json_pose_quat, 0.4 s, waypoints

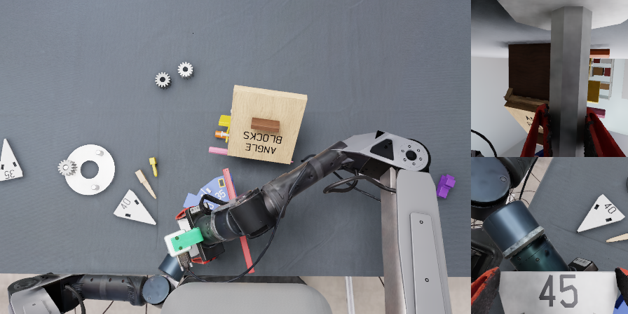R 200 111 191, -23 61 -76, 94 35 0, 85. L 266 68 80, 81 -50 -30, 52 85 -2, 24. Camera 279 0 995, 11 1 -99, -2 -100 -1
{"right": {"position": [0.200, 0.111, 0.191], "rotation": [0.284, -0.536, -0.770, -0.196], "gripper": 0.085}, "left": {"position": [0.266, 0.068, 0.080], "rotation": [0.566, 0.215, 0.779, -0.166], "gripper": 0.024}}

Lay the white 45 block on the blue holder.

{"right": {"position": [0.199, 0.112, 0.184], "rotation": [0.286, -0.536, -0.770, -0.195], "gripper": 0.044}, "left": {"position": [0.264, 0.068, 0.078], "rotation": [0.559, 0.214, 0.783, -0.167], "gripper": 0.000}}
